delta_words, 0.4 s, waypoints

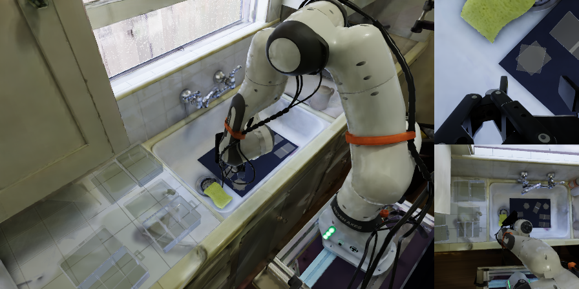R 95 914 714, 1 100 2, 3 -2 100, 61. Camera 868, 0 73 69, 100 0 0

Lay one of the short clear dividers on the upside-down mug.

R right 1 down 58 away 21 cw 8 open 1
